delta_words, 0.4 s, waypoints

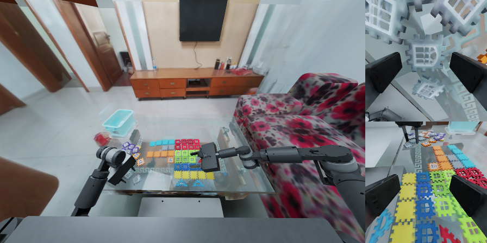R 66 631 293, -83 55 7, 9 1 100, 74. L -347 724 232, 1 100 0, 46 -1 89, 72. Base. Camera 738, 1 70 71, 100 -1 0

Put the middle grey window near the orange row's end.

R right 0 close 2 L left 3 down 1 tipaway 0 close 29 B500500500
